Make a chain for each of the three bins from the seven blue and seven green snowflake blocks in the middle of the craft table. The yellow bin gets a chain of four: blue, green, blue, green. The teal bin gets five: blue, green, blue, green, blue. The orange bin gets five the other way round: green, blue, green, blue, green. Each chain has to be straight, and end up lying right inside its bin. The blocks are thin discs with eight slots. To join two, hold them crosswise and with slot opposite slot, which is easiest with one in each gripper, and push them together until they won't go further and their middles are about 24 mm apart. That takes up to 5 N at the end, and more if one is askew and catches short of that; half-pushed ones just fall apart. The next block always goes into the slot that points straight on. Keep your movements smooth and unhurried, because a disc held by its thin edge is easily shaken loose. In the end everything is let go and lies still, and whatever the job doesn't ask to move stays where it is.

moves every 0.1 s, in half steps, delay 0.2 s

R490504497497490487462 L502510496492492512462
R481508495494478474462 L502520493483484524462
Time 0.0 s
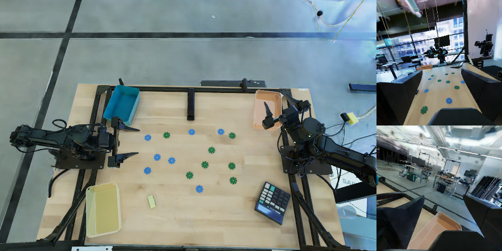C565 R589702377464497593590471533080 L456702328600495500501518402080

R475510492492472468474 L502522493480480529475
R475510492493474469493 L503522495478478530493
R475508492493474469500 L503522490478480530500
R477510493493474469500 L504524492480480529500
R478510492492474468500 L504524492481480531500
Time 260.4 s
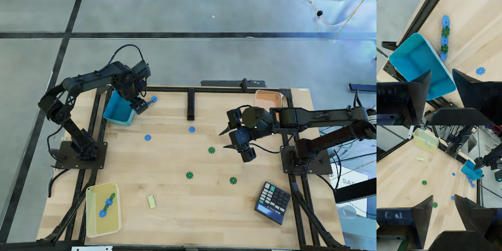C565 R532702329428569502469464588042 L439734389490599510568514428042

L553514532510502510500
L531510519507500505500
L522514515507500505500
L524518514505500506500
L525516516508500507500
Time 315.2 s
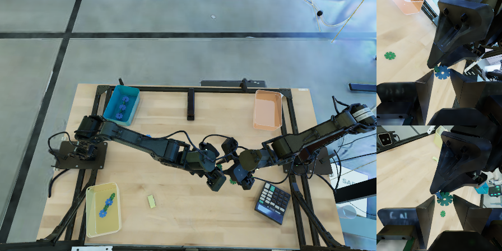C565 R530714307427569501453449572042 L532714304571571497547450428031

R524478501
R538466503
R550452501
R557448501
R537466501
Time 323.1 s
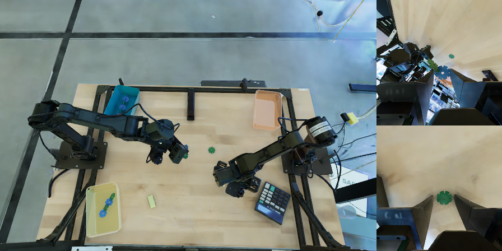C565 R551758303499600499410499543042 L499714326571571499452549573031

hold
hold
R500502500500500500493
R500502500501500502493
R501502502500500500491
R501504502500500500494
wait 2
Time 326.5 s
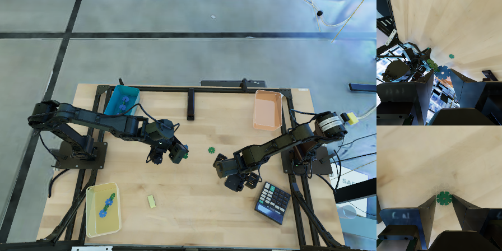C565 R543750310480598497415484551032 L499714326571571499452549573031

R423430564495514532500
R422430562495514532500
R419430559495514532500
R418428558495514532500
R415428550495514532500
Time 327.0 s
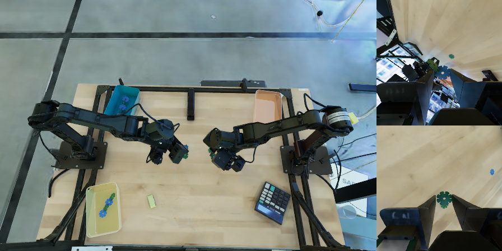C565 R524733326452588498430464562032 L499714326571571499452549573031

R414430546495514532500
R418438532495514532500
R426446523495514532500
R446462510498508520500
R463474504499502506500
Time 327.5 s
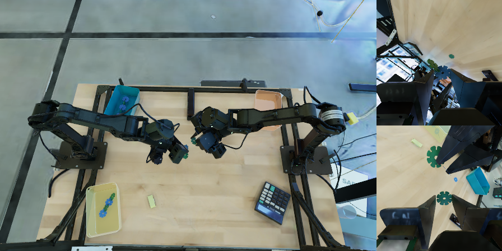C565 R503717336430571501450450571032 L499714326571571499452549573031

R482486499
R493494495
R499500493
hold
R499502496
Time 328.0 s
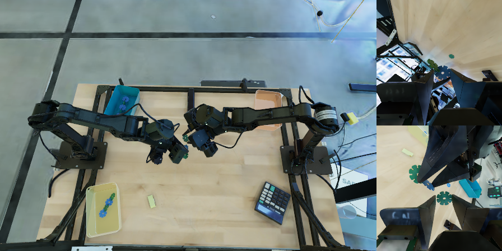C565 R498714335428569502452449571032 L499714326571571499452549573031

R501500494
R501500494
hold
hold
hold
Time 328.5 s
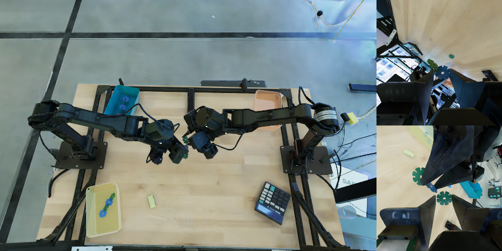C565 R498714334428570502452449571032 L499714326571571499452549573031

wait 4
R500498497
R501498494
R500496497
R501498494
R501498494
R501500494
R499500496
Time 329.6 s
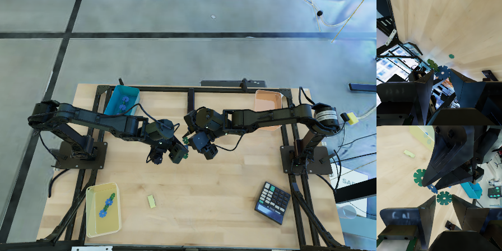C565 R498713333428570502452449571032 L499714326571571499452549573031

R499500496
R499498493
R501500494
R501502494
R501502492
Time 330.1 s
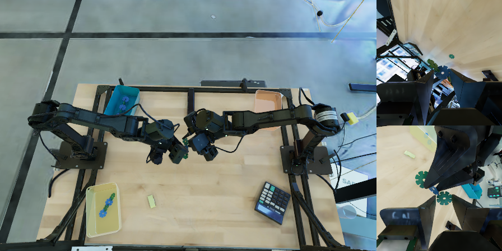C565 R498713332428570502452448571032 L499714325571571499452549573031

R501500492
R501498494
R501498494
R499500493
R500500490
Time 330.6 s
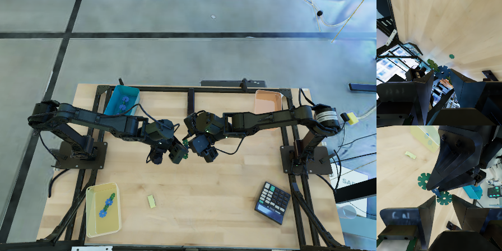C565 R498713331428570503453448571032 L499714325571571499452549573031

R500498490
R500500490
R498500488
R500498490
R499498493
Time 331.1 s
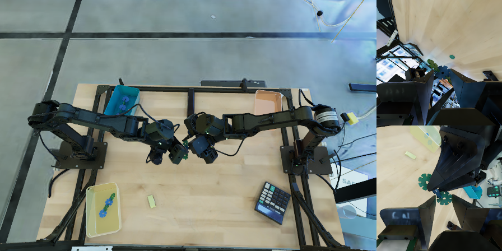C565 R498713330428570504453448571032 L499714325571571498453549573031

R499500493
R499500493
R499500493
R499500493
R499500493
R499500493
R499500493
R499500493 L501500494500500500514
R499500493 L500500487500500500511
R501500494 L495496491500500500507
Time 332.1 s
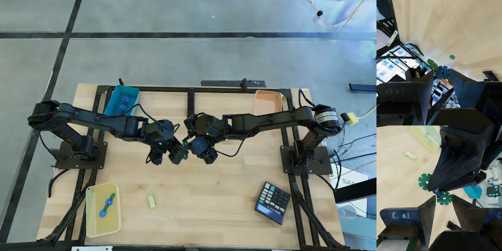C565 R498713329428570504453448571032 L499714325571571498453549573035

L492492493
L469468499
L448448498
L428430499
L420424500
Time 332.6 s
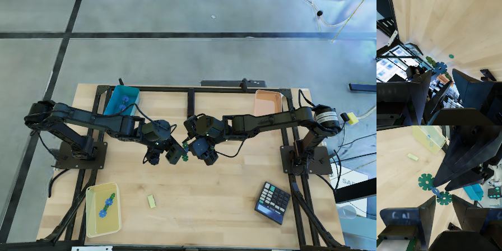C565 R498714328428570502452449571032 L493709325570571499452548573042

L450452499
L485482497
hold
L500498497
hold
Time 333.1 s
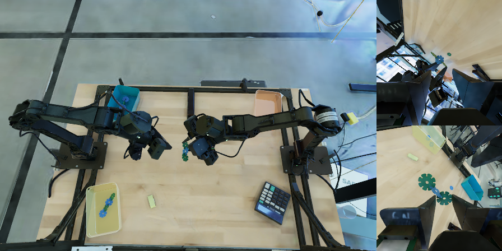C565 R498713328428570502452449571032 L484699325571571499452549573042

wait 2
R500500500468532502500 L500500497472474500500
R500502500436562503500 L500502497444446501500
R500500500417578505500 L500502500430434502500
R499498498417576505500 L500500500430434502500
R500500500418576504500 L500498500430436502500
R500500500417576502500 L500500500430434502500
R500500500418576504500 L500500500430434502500
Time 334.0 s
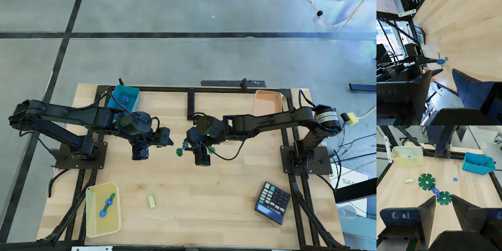C565 R498713329428570504510505599032 L484698324571571499429571506042

R499500498418576504500 L499500498430434502500
R499500498418576504500 L500500500430436502500
R499500498418576504500 L502498499432436501500
R500500500418576504500 L500500500431434504500
R500500500417576502500 L502498499430436502500
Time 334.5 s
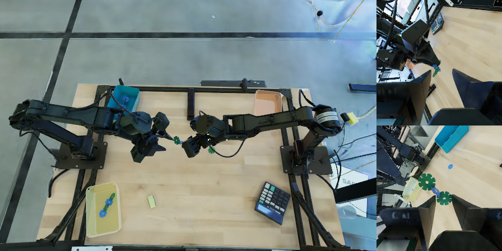C565 R498713330429571504564561546032 L484698325571571499449550430042

R498500501418576504500 L500498500430434502500
R498498501418576504500 L500500500430434502500
R500500500418576504500 L499500498430434502500
R502500499418576504500 L499500498430436502500
R502500499450546502500 L500500500458462502500
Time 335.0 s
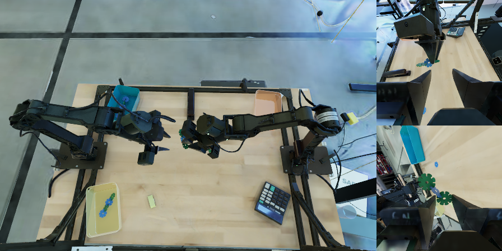C565 R499714331430572503562562452032 L484698325571571498502496400042

R500502500484516500500 L500500500486488501500
hold
hold
hold
hold
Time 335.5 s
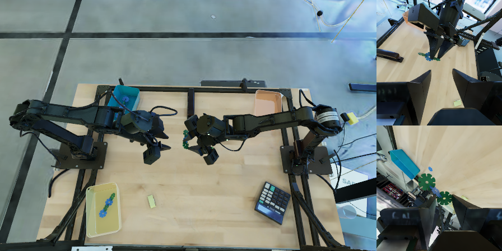C565 R499714330430572503549550429032 L484698325570571498519479404042

L500532516500494510500
L490604562500480536500
L459690612500464567500
L410736634493454587500
L364726619483452591500
L353676582478456579500
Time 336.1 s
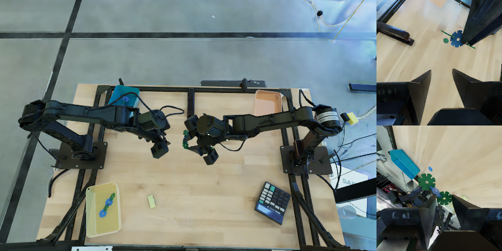C565 R499714330430572503549550429032 L475730343537593508546490412042

L392604541484470551500
L453540512493488521500
L491508502
hold
hold
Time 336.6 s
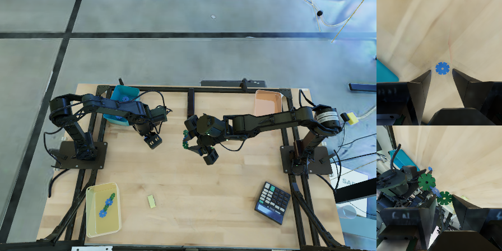C565 R499714330430572503549550429032 L453754354498600502566503424042

hold
L503506500
L500512500
L500512500
L500508500
L499510498
L500508500
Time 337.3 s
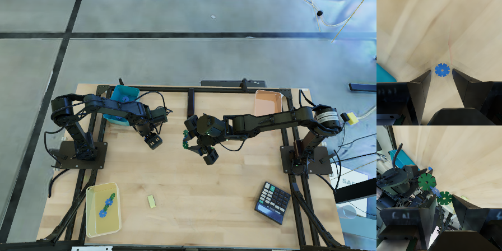C565 R499714330430572503549550429032 L453756354498600502565502424042

L500508500
L500508500
L499506498
hold
hold
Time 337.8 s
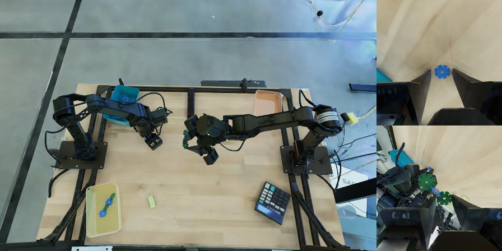C565 R499714330430572503549550429032 L453758354498600502565502424042

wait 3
L499500498500502500493
L500500500500502500493
L498500501500500500491
L498500501500500500495
hold
hold
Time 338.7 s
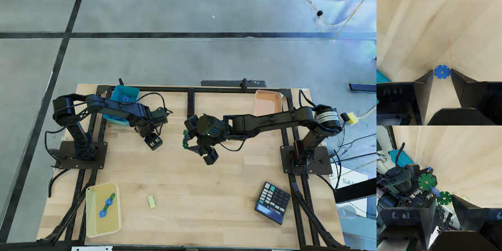C565 R499714330430572503549550429032 L453758354499600502565502424033

hold
hold
L500498500500500500494
L499500498500500500494
L499500498500500500495
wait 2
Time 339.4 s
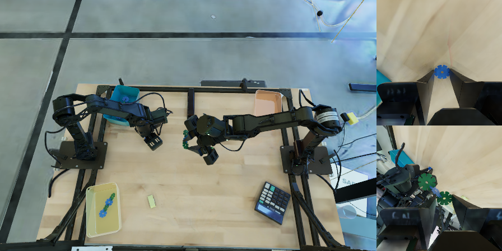C565 R499714330430572503549550429032 L453758354499600502565502424029

hold
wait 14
L500500500500500500514
L500500500500500500514
L500498500500500500510
L501496502
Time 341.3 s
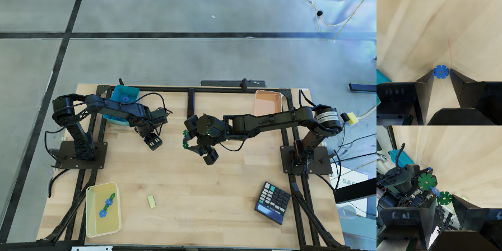C565 R499714330430572503549550429032 L453758354499600502565502424040

L500484500
L503472500
L504478502
L503492500
L504498502
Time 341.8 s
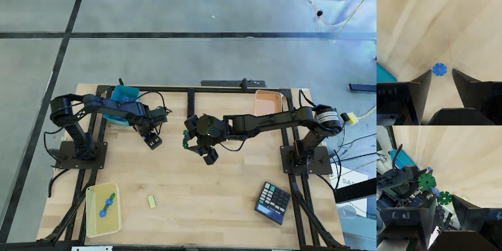C565 R499714330430572503549550429032 L453755354498600502565502424042

hold
L503496500
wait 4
L498506504
L495510507497500500500
L494512505
L495508504
L497508500
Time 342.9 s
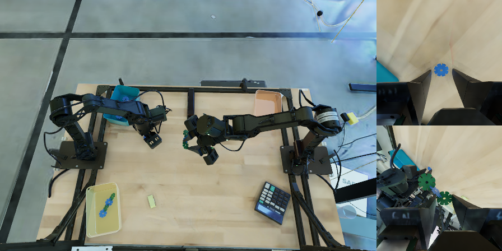C565 R499714330430572503549550429032 L452756355499600501565502424042

L499510498
L499508498
L500506500
L500508500
L500506500
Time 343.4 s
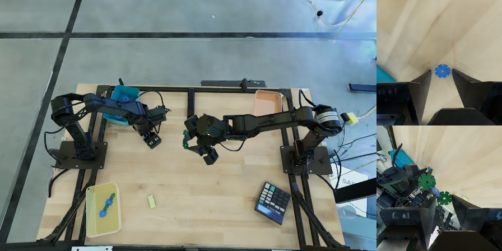C565 R499714330430572503549550429032 L452757355499600501565501424042

hold
hold
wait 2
L500502500499500498494
L499502498500500500494
L497502500500502500491
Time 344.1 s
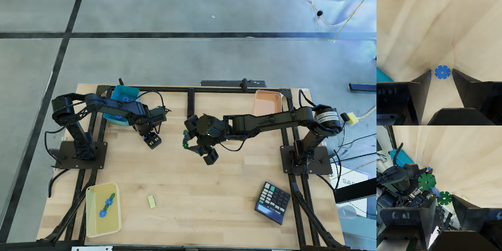C565 R499714330430572503549550429032 L452758355499600500565501424040

L498500501500500500494
hold
hold
hold
hold
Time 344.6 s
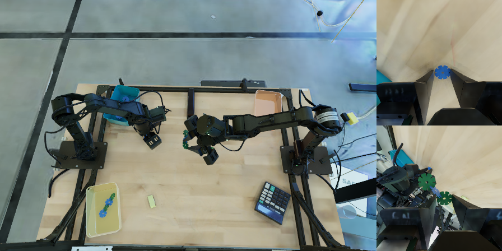C565 R499714330430572503549550429032 L452758355500600500565500424032

L500500500500500500494
L500500500500500500494
L500500500500500500495
L500500500500500500506
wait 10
L497494500
L500486500
L511478488500500484500
L524472476498500468500
L539458453497498461500
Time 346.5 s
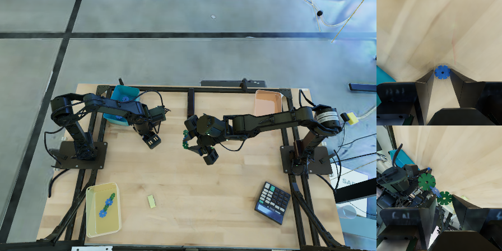C565 R499714330430572503549550429032 L452756355502600501565500424031

L551444439497498461500
L561434428497498461500
L562430427496498460500
L565428425496500460500
L566428429497498461500
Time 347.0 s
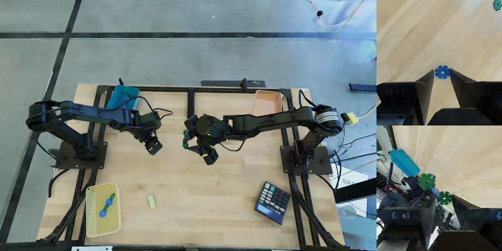C565 R499714330430572503549550429032 L465743340534594499562476425031

L570428434497498461500
L574428436497498461500
L579426442497498461500
L583424447497498461500
L577436462497500477500
